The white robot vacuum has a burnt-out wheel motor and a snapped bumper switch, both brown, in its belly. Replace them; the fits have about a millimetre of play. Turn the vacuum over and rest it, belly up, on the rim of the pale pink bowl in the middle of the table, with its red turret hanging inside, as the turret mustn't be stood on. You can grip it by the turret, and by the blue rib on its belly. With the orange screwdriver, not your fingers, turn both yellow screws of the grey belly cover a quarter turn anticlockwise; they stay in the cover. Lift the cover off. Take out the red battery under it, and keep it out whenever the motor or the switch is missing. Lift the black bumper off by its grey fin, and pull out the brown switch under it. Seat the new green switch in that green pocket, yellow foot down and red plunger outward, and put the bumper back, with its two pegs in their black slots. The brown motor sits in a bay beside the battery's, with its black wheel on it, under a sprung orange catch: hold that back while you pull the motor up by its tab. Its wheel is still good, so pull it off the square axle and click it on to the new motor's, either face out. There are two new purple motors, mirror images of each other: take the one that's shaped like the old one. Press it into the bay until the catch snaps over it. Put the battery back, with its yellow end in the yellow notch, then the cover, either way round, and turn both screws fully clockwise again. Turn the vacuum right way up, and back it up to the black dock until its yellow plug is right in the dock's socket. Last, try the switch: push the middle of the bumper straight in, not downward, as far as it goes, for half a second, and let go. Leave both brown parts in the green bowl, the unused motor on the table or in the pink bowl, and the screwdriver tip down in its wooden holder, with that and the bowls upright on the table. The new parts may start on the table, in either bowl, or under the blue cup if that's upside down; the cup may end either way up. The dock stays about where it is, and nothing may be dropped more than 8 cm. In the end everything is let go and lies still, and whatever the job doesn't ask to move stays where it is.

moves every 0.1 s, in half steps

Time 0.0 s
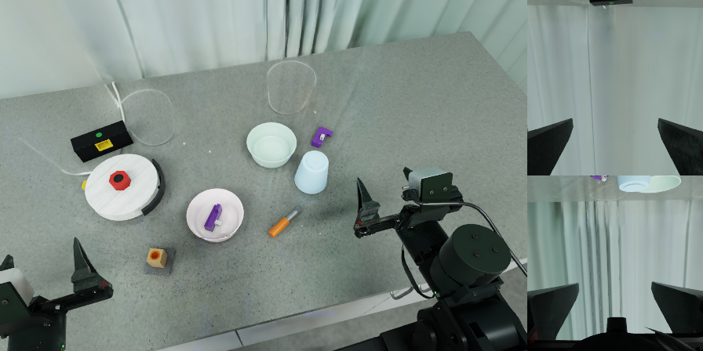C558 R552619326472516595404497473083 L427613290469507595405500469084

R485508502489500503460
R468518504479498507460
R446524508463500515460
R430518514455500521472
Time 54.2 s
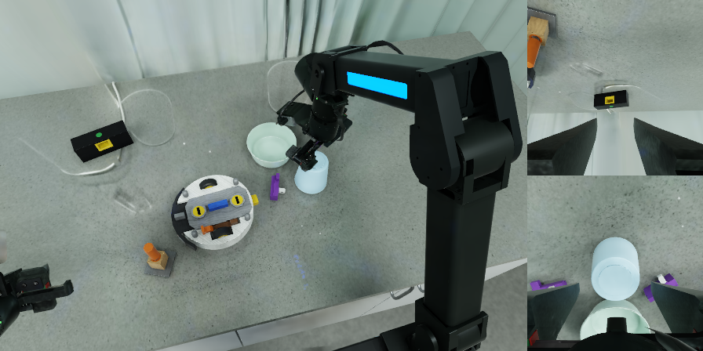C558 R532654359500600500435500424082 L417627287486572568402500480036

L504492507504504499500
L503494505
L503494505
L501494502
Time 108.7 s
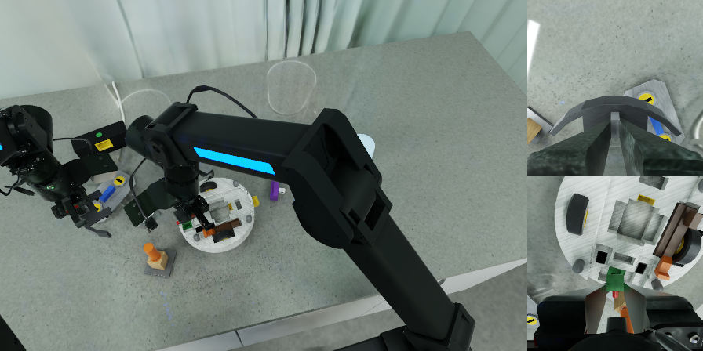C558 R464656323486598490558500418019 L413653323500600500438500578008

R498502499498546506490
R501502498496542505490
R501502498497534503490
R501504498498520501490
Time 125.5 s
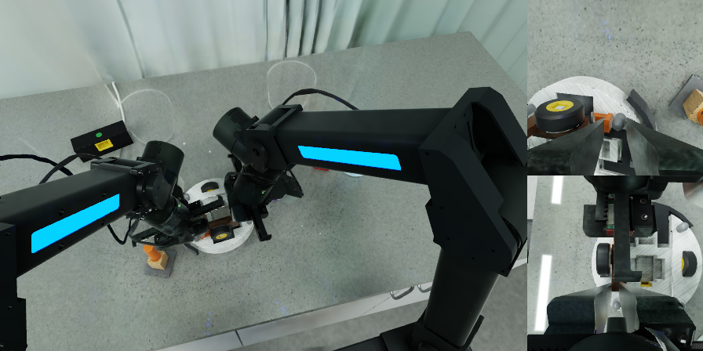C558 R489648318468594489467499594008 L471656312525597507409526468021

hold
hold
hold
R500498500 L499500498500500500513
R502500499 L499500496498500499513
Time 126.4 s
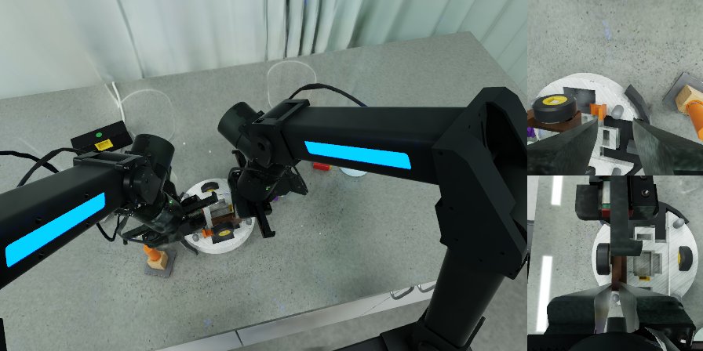C558 R491646319467594489469500595008 L468650311525596508409526468034

R510492503 L447456488504490499500
R504494501 L456450492509484498500
L481434503519464493500
L497422510523448490500
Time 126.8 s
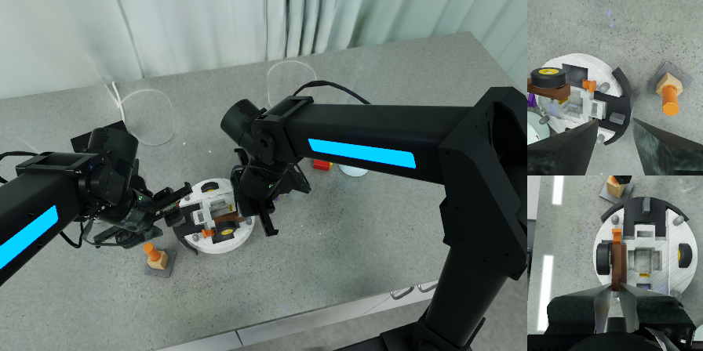C558 R491645319468594489468500595008 L461640311526595520416532457034

R492494498486508505493 L510408517530434481500
R486488496473518509493 L513402522533428476500
R478484498457532513493 L515420523528434472524
R473480499446542514493 L514440526524442473524
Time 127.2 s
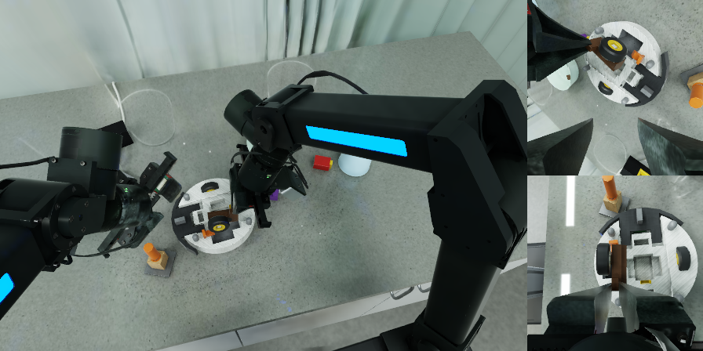C558 R488642320459589478481515597008 L465624314526584548443553437050

R470476502438548514493 L512484532515462481514
R470474502434548513493 L511512536509476488500
R470474504433548511493 L510532532504488495500
R468474504431546510493 L508536525501494498500
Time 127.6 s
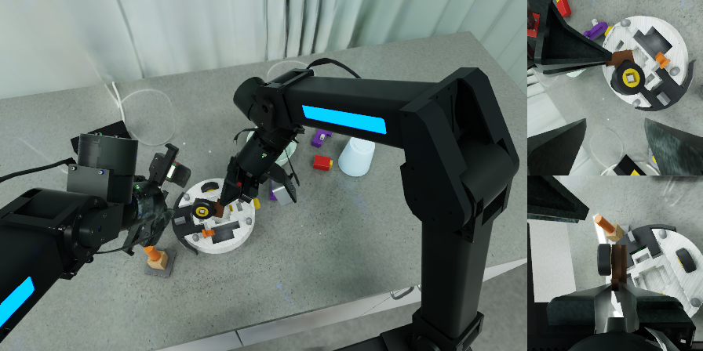C558 R483638322443573461506550586008 L468627319525580554456559432057

R470476504433544509493 L502520517
R474478505436540507493 L498504508
R480484505449532505493 L497496503
R485490502460524502493 L497496503
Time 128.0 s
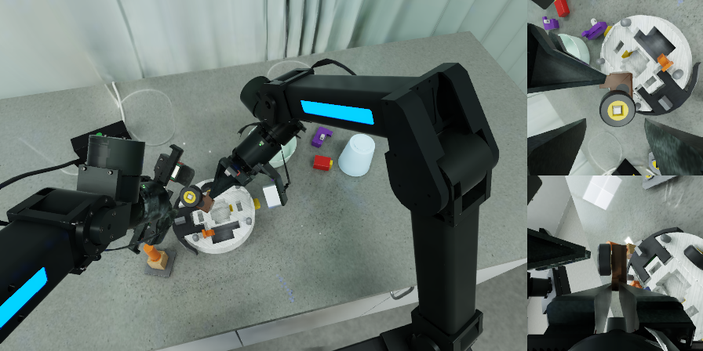C558 R478635324431557455521576562008 L468629320525580554457559432057

R492494500477514500493 L495496503
R497498497487506501493 L496498501
R499500496494502500493 L498498501
R500500494494500500493
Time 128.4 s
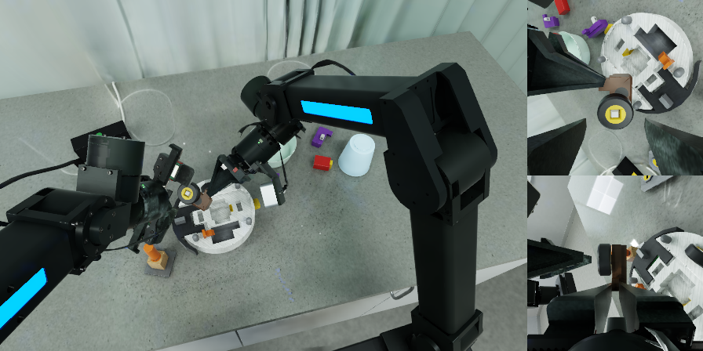C558 R478634325430555455524578557008 L468629321524580555457559432057

R500500494494500500493
R500500494494500500493
R499498496
hold
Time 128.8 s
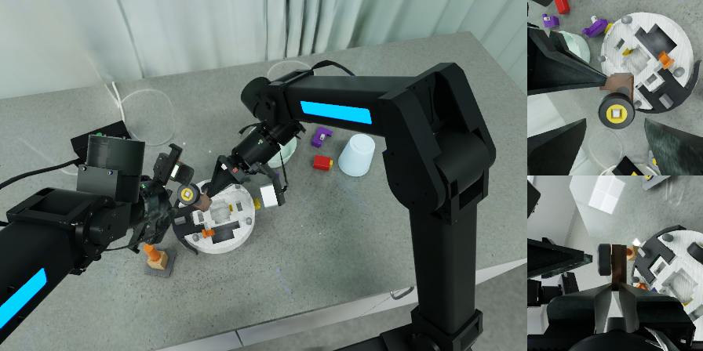C558 R478634324430554453524580556008 L468629321524580555457559432057

hold
hold
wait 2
L502508507
L505518512502498499500
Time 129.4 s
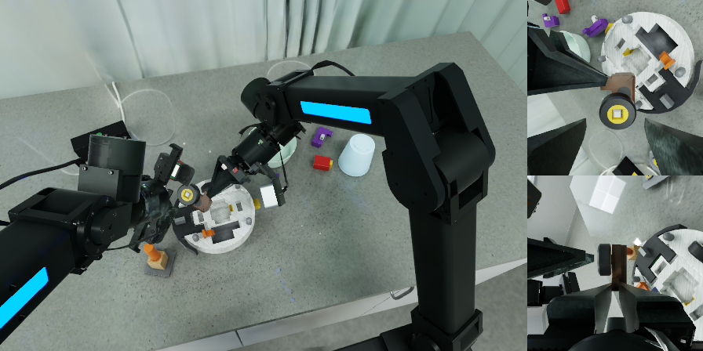C558 R478634324430553453524580555008 L468629321524580555457560432057

L507528514
L508528515500498500500
L505516512
L501506504
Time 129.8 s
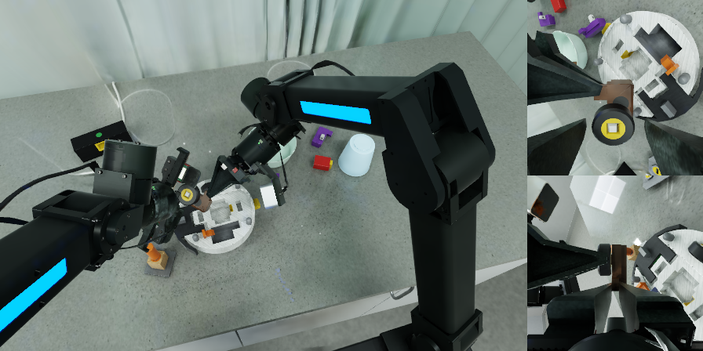C558 R478634324430553453524580555008 L470634323524580555457560432057

L499500504500500500460
L499500502500500500460
L499500502500500500460
L498502499498500499461
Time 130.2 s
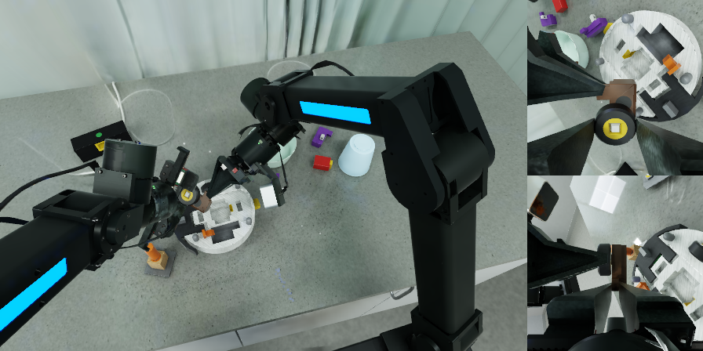C558 R478634324430553453524580555008 L470634323524580555458560432040

L498502499500500500461
L498502499500500500461
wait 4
R501506504 L497496497
R504510507 L496492493
R505516512 L496488491
R508522515 L497488489498500501490
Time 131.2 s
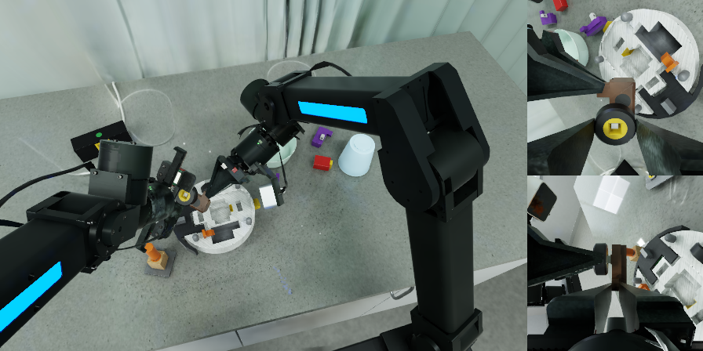C558 R477635324429551452522581554008 L469633323524580556458560432040

R509520513 L497484489
R507512506 L497480487
R504508501 L500482494
R502506501 L501490498
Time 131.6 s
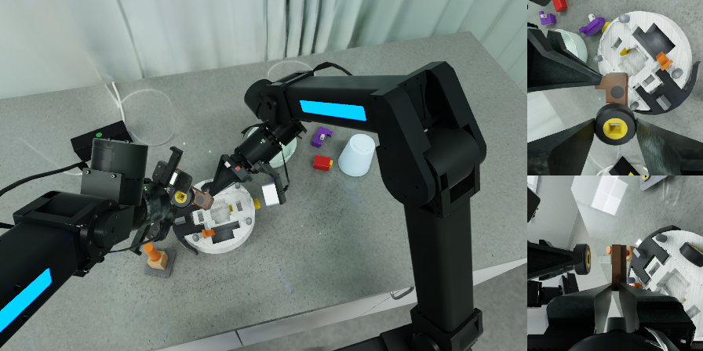C558 R478636326429552453523581554008 L468631321523580555458559431040

R502506501 L502494501
R502506501 L504494501
R502506501 L504494501
R500504500 L504494501
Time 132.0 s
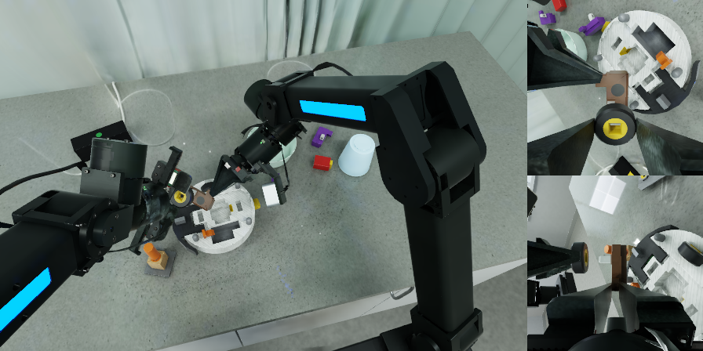C558 R479637326429553453524580555008 L468630321523581555458559431040

L504496501
L504496501
hold
hold
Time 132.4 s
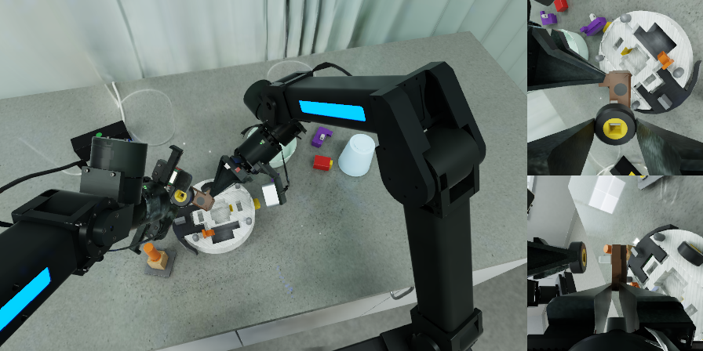C558 R479637326430553453524580555008 L468630321523580555458559431040

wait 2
R514504516508504492493 L483496487499502498490
R528506535516506486493 L465492476
R549506565531508477493 L433486465499502498490
R560504585539510471493 L414482458
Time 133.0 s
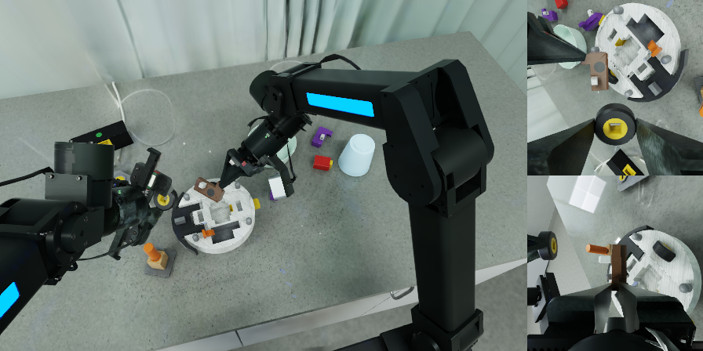C558 R484638334434566463533570564008 L459627317525579555459560432040

R575502605549512464493 L414488464
R585500616553516458493 L429500470499502502490
R587498621555518457493 L462522481
R587496623553520456493 L486536490
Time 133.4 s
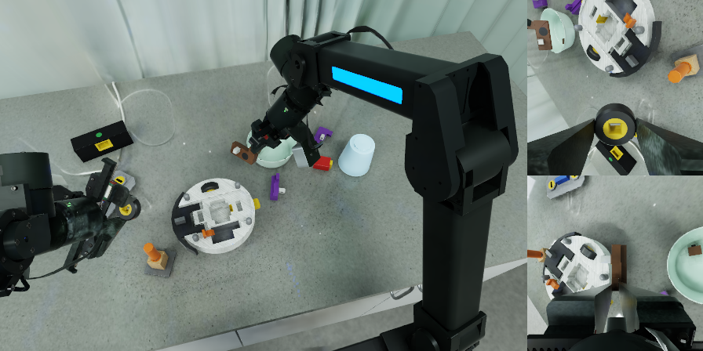C558 R499639355452587494554535576008 L448627312524580555458560432040

R580502619550520462493 L499528498
R571504613547520465493 L497510503
R551530586536514475493 L497500503
R534552565526510482493
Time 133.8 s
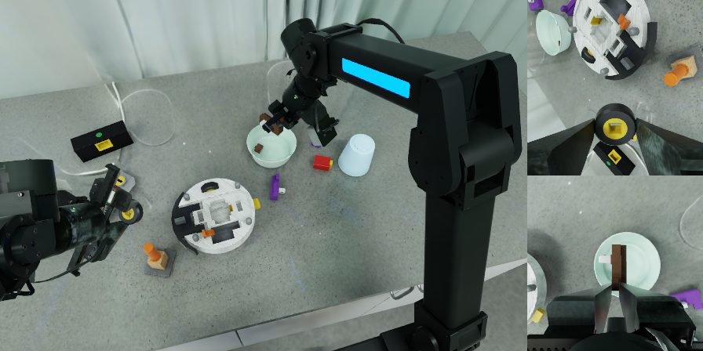C558 R510642372471593521566504575008 L448630312525580555458560432040

R517576536515504492493
R511588520508502494493
R506586510
R504584507
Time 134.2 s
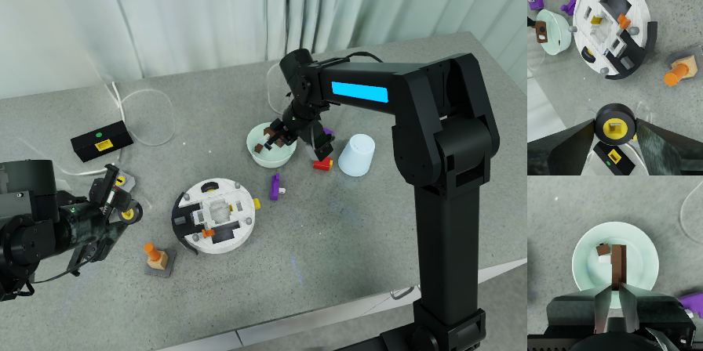C558 R512659374474594523567500574008 L447630312525580555458560432040

R502564507502500499493
R502546507
R503530505
R506526502
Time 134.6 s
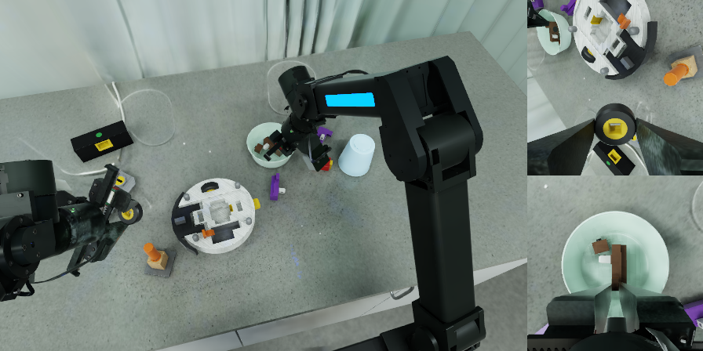C558 R512667374474594523567500574008 L447630312525580555458560432040

R506516502
R505508504
R503502505501500498514
R503502503501500498513
